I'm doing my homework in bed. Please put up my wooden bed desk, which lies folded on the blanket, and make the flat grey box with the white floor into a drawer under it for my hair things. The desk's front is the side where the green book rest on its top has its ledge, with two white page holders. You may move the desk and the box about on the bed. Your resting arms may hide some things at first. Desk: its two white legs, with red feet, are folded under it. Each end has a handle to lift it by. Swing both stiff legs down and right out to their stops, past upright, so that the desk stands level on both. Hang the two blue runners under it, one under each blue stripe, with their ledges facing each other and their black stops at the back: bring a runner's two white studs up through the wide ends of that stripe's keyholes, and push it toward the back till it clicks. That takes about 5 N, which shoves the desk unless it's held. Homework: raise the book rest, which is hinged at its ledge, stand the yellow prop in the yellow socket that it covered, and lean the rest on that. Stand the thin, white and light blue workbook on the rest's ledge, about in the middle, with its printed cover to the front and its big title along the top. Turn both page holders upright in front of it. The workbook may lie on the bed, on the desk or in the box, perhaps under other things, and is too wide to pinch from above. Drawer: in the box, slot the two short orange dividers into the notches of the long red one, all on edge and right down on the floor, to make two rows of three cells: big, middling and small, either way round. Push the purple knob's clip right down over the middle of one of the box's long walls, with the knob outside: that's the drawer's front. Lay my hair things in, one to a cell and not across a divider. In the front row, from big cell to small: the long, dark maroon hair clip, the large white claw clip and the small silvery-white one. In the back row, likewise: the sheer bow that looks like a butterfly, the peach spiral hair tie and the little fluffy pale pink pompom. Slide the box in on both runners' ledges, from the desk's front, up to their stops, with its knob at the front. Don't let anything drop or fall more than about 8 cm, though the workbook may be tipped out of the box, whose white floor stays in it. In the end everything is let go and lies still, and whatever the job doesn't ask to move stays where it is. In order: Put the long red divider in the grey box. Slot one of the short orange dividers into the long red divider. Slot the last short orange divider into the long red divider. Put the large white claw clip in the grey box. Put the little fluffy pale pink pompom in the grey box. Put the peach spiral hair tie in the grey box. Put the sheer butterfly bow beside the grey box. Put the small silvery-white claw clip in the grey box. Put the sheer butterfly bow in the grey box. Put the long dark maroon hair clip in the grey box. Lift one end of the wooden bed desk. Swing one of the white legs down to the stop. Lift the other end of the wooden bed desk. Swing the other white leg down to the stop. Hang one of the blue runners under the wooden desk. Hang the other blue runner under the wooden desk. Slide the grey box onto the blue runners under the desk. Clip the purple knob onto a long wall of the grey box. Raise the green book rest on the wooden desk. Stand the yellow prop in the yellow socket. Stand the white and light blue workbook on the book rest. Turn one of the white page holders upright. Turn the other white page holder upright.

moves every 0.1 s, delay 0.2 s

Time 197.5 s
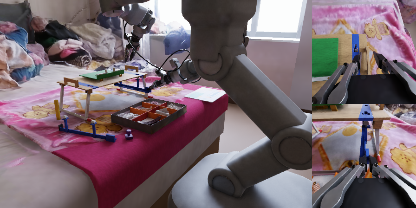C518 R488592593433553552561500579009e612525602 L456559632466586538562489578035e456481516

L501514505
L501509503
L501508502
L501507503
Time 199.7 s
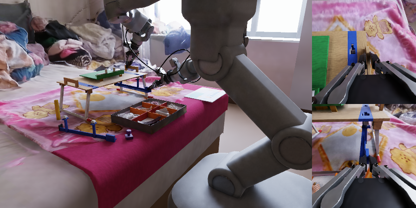C518 R487591593433553553562500578009e611525602 L455568634466586538562490578011e459486518

R501493501501500501492
R501493501
R501495501502501502492
R501496500502500503492e505503494
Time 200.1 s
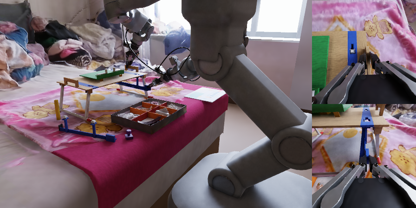C518 R487588593433552553562500578009e612525602 L456568634466586538562490578011e459486519

R501499499
R502499502501499501492
R502499503501498501492
R502498502501497501492
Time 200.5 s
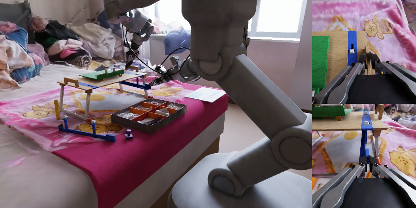C518 R487587593431549554562500579009e613525601 L456568634466586538562490578011e459486519

R501496501
R500495500
R499495500
R500495500
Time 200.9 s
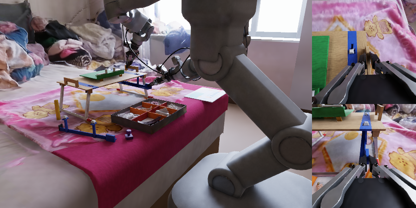C518 R488586593430548552560500580009e614524602 L456568634466586538562490578011e459486519

R500496501501500501492
R499496501
R497497501501501502492
R495497502
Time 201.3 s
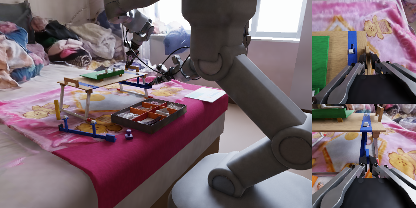C518 R488586593430548552560500580009e614524602 L456568635466586538562490578011e459486519

R494497503501502502492
R494496504
R494497504
R494497505501501501492
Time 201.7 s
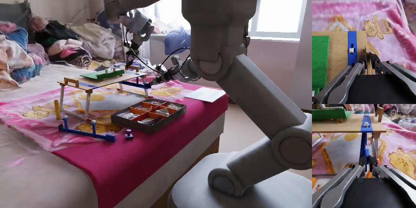C518 R487586593430547554561500579009e613525601 L456568635466586538562490578011e459486519

R495497504
R497497503
R498497502
R498497502
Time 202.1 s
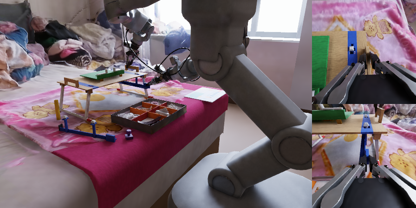C518 R486586594431547555562500579009e612526601 L456568635466586538562490578011e459486519

R499497502
R499498502
R499498501
R499498501
R499498501
R499498501
R499498501
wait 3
R497500502
R495501504
R494502505
R494503504
R497503502
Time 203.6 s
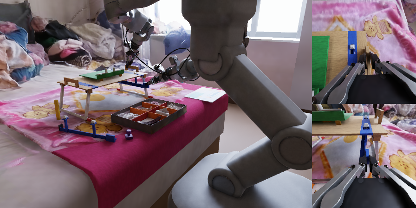C518 R484585596430546555562500578009e611526601 L456568635466586538562490578011e459486519

R499503500
R498503501
R498503501
R499502501
R500502501
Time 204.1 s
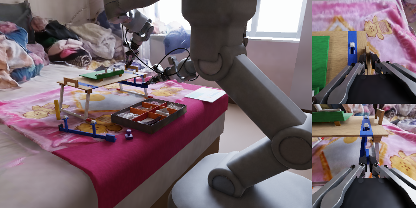C518 R482586597430546555562500579009e610526601 L455568635466586538562490578011e459486518

R500502501
R500502501
R500502501
R500502501
R500502501
R500502501
R500502501
R500502501
R500502501
R500502501
R500502501500501499522 L502500500500501500526
R500502501500501499522 L502500500500501500526
R502505498499500499518 L500499501500500500521
R506510494499499498506 L497498501501499500506
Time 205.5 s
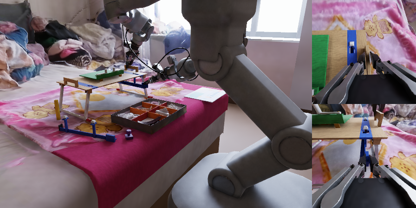C518 R481583598430544556563500578024e610526601 L457569634467586538563490577030e459486518

R505508496 L497498501
R503505498 L498499501
R501502499
hold
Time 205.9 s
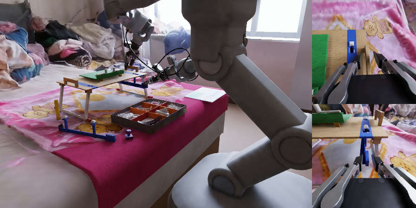C518 R482585597430545556562500578029e610526601 L456569634467586538562489578035e459486518

R510494491 L502485496
R519487483499500500500 L504471492
R522484478 L505463493
R510483483494498503500 L504469484501499502495
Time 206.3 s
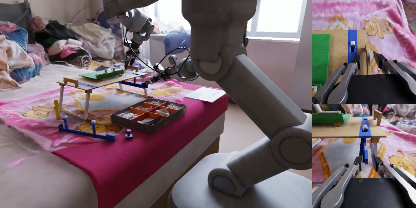C518 R486583594431546556563500578029e612525601 L457564632467586538562490578035e457485516

R499484488490498506500e516494500 L502476474501498504495
R495482494489499507500e515494501 L503481469501498504500
R498490496493499504500 L504488481
R495490496494499504500 L503492479500500502500
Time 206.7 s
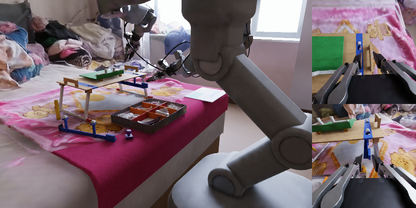C518 R488577588427548548560513579029e618523602 L457553623462584538559491580031e452481511

R491490492491498506500 L500493470500498503500
R489486492490498507500 L500493464501498503500
R494491497494499504500 L503495477e490484487
R492491495494499504500 L503498476500500502500e490481489
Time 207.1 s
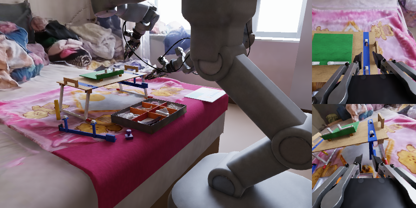C518 R485574585422548540557527578029e620521603 L457550613458583538558492581031e448479504

R488491491491499506500 L499495470500499504500
R486488491490499507500 L500498462500499503500
R491492495494499504500 L502499476
R489493494494499504500 L502500476500499501500e493483489
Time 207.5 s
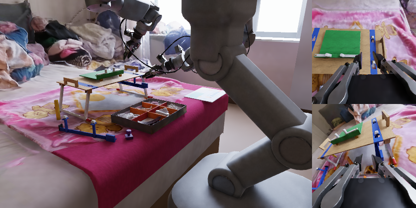C518 R481571582418547533553540574029e620521603 L457549601455581538556493582031e444474497

R486493489491498506500 L501500469500498502500e492479487
R484491488490498507500 L500499463500499503500
R490495495494499504500e501505494 L501500475
R489496494494499504500e500506492 L502502475500500501500
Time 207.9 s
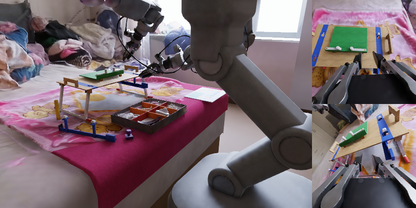C518 R477569577414545525548553570029e620522602 L457549590452580537555494584031e442470491

R486497489491499505500 L500501469500499502500e495481486
R484495487489499506500 L501504461499499502500e495477485
R489497493493499504500 L500500476
R489498494494499504500 L501502475500499501500
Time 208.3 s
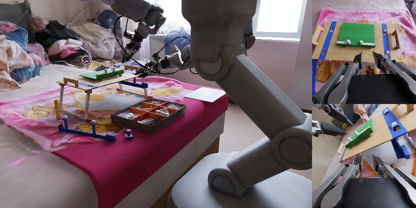C518 R471567572411541518543564564029e619524600 L458550578450579537553494584031e440466484

R485498489491499506500 L500502469501498502500e497487488
R483498487490499506500 L501506461e497485486
R490500493494500503500 L501503476
R490500494494499504500 L501504476499499502500
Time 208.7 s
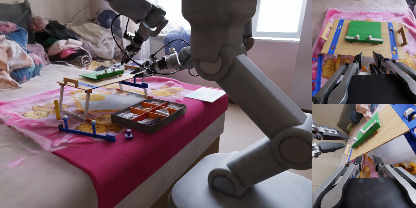C518 R466566567408537511536575556029e617526598 L458551566448577536552495585031e439462479

R486500489491498506500 L500504470
R484502489490499506500e495512485 L502507460499499501500
R490501493494500503500e498509488 L502505473
R491503494494500503500 L503506474500499501500
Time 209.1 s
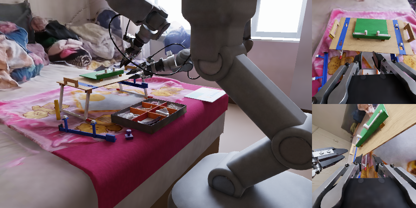C518 R460565563405530505529583547029e615529595 L457552555445576536551496586031e438461472

R487502490491498505500 L500507468e500501483
R486504488490498506500 L502512459498498501500
R491503495494500504500 L502507474
R492505494493499503500 L503507474499499501500e502511478
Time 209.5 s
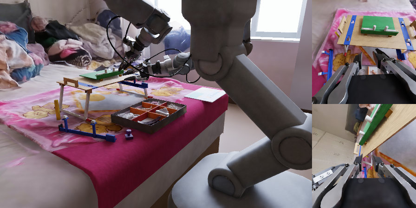C518 R456566558403524499522590537029e613532590 L457555544443574536550496587031e438461464

R489504492491498505500 L500508468e504516465
R488506491490499505500 L503514458499498500500
R492506495494499503500 L503509474
R493506496494499503500 L504510473498498500500e508515470
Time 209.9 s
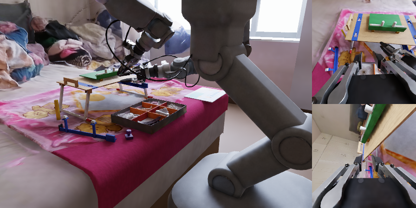C518 R452567555402517495515595526029e610535586 L457557533441572536549496587031e440465454

R491505495491499505500e495508484 L501509469e513519457
R490507493490499506500e493509481 L503515459499497500500
R495508497493500503500 L503510474
R496509499494499503500 L503512473499499500500e515510467
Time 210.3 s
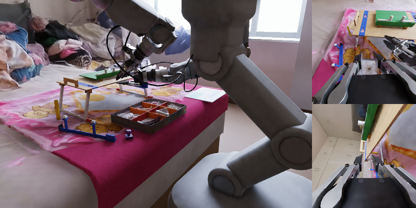C518 R448568551401509491508599514029e608538581 L457560522439571535547497588031e444470440

R494506496491498505500 L501511470500499502500e521511456
R494510497490498505500 L502517459498497501500
R496507499494499503500 L502512475
R498505502 L501513474499498500500e516501475
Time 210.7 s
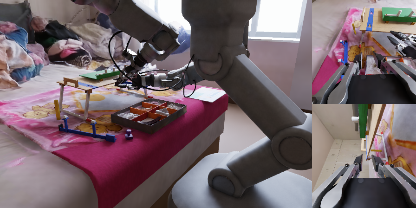C518 R447571549401501487501600501029e605540577 L458564511437569535546498589031e450472427

R498499502 L500514471501498501500e520501469
R498498501 L500519461499497501500
R499498501 L501513475
L501514475499498501500
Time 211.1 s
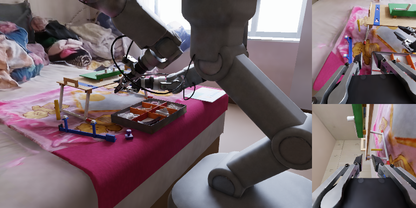C518 R446572549401501488501600500029e604540576 L458569500435568534544498590031e456472417

L500517473501498502500e513503485
L501523464499498502500e515503483
L500515475
L500517477499499501500
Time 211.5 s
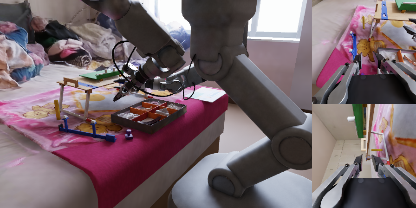C518 R446572550401501488501600500029e604541576 L458575490433566533542498591031e459473413

L499520476500498502500
L501525470499498502500
L502518481e512510490
L500516483499498502500
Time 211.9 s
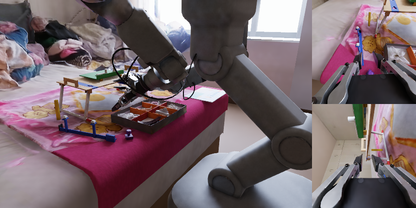C518 R446572549401501488501600500029e604541576 L458582481430564532540498592031e462475410

L499515486
L501516487
L500513490500499501500
L500511492
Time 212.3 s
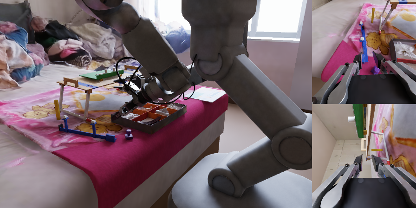C518 R446572549401501488501600500029e604541576 L458588476429563530539500592031e467479406

L501509493
L500507495500499501500
L500507495
Re497499505 L501507495
